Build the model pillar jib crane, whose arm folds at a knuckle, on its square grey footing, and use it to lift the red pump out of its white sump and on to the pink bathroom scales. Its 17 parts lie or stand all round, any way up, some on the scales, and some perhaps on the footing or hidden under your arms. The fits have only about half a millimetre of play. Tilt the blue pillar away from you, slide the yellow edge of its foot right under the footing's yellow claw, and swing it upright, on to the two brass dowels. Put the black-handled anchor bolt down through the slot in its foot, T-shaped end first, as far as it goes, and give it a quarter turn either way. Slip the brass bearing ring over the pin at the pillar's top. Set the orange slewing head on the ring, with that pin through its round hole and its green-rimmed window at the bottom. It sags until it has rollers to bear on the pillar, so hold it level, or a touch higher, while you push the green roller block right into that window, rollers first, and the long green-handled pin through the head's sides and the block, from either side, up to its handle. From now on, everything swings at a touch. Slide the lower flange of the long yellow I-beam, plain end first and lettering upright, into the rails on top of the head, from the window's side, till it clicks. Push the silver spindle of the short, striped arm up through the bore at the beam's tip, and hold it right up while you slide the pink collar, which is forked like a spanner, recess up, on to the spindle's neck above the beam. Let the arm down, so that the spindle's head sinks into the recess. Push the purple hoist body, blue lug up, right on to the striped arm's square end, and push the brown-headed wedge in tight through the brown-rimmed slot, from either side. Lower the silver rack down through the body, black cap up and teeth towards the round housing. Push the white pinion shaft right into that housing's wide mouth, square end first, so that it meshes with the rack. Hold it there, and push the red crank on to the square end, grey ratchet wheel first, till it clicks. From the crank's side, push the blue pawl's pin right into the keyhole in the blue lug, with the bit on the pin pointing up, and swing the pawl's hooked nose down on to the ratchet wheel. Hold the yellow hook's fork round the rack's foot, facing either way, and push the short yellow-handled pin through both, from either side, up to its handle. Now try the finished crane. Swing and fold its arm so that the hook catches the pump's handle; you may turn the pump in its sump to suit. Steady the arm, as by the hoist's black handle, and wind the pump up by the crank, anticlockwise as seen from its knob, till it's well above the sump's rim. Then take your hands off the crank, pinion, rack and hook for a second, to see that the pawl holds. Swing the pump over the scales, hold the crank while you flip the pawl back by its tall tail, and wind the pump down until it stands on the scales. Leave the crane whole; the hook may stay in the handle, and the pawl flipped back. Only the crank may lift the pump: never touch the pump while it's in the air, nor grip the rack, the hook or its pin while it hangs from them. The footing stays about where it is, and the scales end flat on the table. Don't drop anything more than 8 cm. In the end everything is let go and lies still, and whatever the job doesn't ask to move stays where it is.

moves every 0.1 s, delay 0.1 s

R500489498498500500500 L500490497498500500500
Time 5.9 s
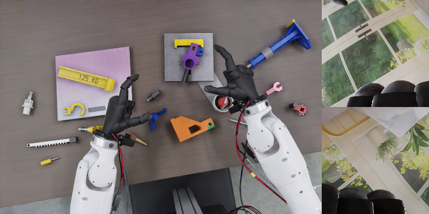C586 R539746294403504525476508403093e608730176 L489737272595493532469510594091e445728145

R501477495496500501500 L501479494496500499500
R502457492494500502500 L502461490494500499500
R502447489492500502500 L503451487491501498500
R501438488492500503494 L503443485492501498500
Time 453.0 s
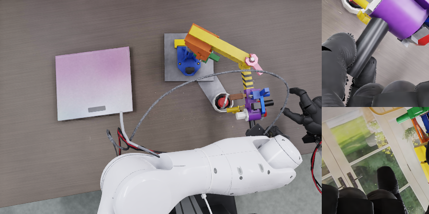C586 R593744271406518530474524406041e650673189 L565738247449580531586551511014e489648223

L500499509e495510503
L496499507500502500490e491511504
L494499505500503500490
L493499504500504500490
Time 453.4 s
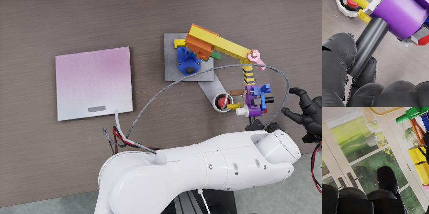C586 R593744271406518530474524406041e650673189 L565738249450580532586551509013e487650224

L495500502
L497500502
L499500502
L499499502
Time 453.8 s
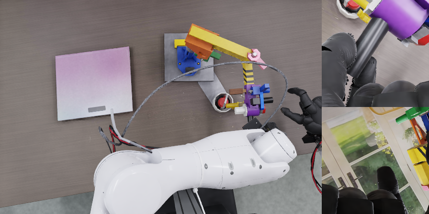C586 R593744271406518530474524406041e650673189 L563738249451580534586550506013e485650224

L499499502
L499499502
L499500502
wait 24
L495500501500503500490
L491499502500506500490
L488499502500506500490
L488500502500507500490
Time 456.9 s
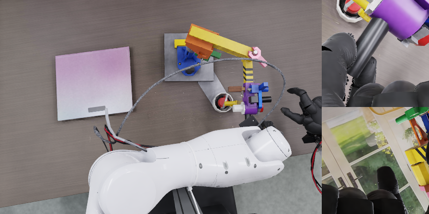C586 R593744271406518530474524406041e650673189 L561738250453580536586550502013e482650225

L488500502500507500490
L488500502500507500490
L488500501499507500490
L488499501499507500490
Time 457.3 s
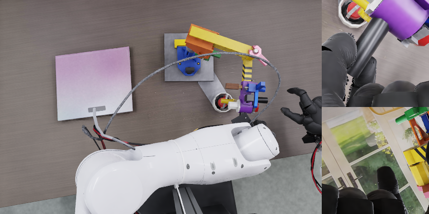C586 R593744271406518530474524406041e650673189 L556738252457580541586550493013e477649225

L488499501500507500490e492488498
L488500502500507500490e494486497
L492500501500504501490
L494500501500503500490
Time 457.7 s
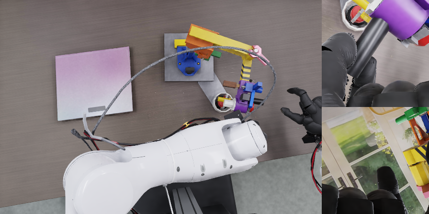C586 R593744271406518530474524406041e650673189 L551738253461580545585550485013e473645224

L494500501500504500490
L492500501500504500490e499489497
L493499501500504500490e501486496
L492499501500505501490
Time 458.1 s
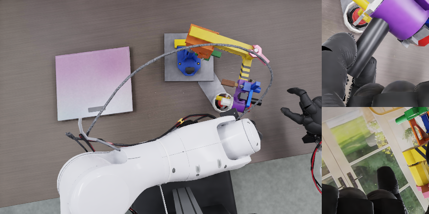C586 R593744271406518530474524406041e650673189 L549738253463581546585550480013e472643224

L493500501500505501490
L495500501
L498500500
hold
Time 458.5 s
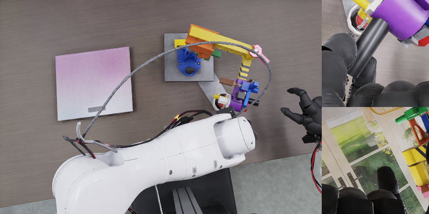C586 R593744271406518530474524406041e650673189 L547738254465580548583551476013e471641223

Le502495498
Le502495498
hold
hold
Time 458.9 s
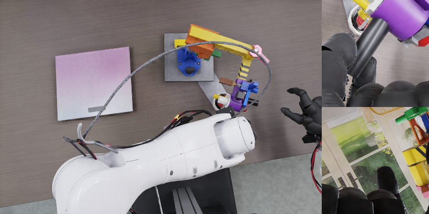C586 R593744271406518530474524406041e650673189 L546738254465580548583551476013e471640223

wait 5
R492497498501499501500
R483495496503498502500
R475494494504499503500
R473496493504499502500
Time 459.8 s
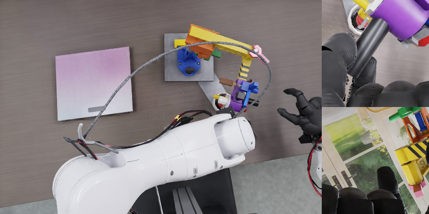C586 R589742270406516530475526407041e650674190 L546738254465580548583551476013e472640223

R471496491505500501500
R472496491505501501500
R482498493
R485500496502501501500
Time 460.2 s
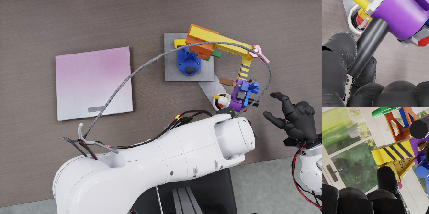C586 R579740268406512531474532409041e648678192 L546738254465580548583551476013e472640223

R484501498503503499500
R481501496
R486503500
R491505503
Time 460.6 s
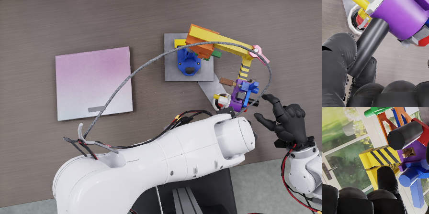C586 R572741267407512534472535411041e647682194 L546738254465580548583551476013e472640223

R493505504e497511499
R494504504e498510498
R497503502
R496504502
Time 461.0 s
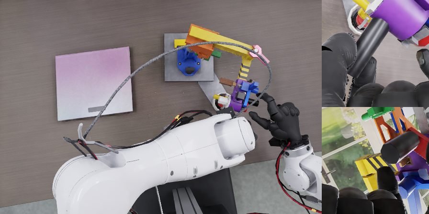C586 R570742268407512534472535411041e646685194 L546738254465580548583551476013e472640223

R495504504
R495504504
R498502503501500500479
R500500502501501500479
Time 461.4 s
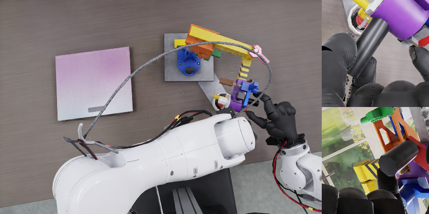C586 R568744269407512534472535410036e645687195 L546738254465580548583551476013e472640223

R501499501501501500492
hold
hold
hold
